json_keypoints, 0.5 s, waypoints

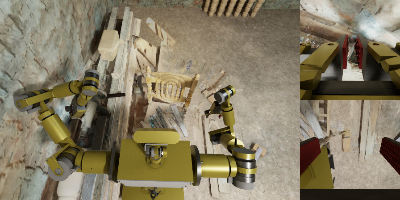R 409 -436 288, -1 -2 -100, -2 -100 2, 83. L 272 487 562, 6 57 -82, 94 24 24, 11. Camera -151 12 1445, 52 2 -86, 3 -100 -1
{"right": {"points": [411.1, -433.7, 407.8, 410.7, -384.7, 286.8, 408.2, -487.6, 289.0]}, "left": {"points": [264.5, 418.3, 659.5, 286.7, 490.9, 565.4, 257.7, 483.4, 557.8]}}

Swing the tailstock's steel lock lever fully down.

{"right": {"points": [411.0, -433.6, 407.8, 410.6, -384.7, 286.8, 408.3, -487.6, 289.0]}, "left": {"points": [252.5, 420.4, 654.7, 266.2, 495.4, 561.1, 246.3, 481.9, 551.0]}}
